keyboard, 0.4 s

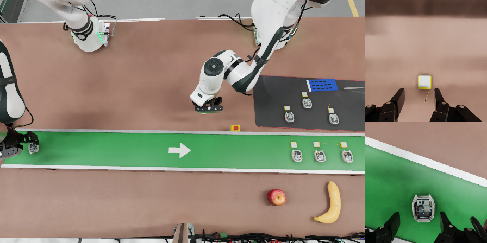R -693 933 225, 1 100 0, -94 0 -33, 66. L 99 1009 435, 1 100 1, -100 1 -1, 49. Camera 1055, -1 94 33, 100 2 0

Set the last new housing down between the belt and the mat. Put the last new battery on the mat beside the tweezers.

R> f11 L> f11 x1
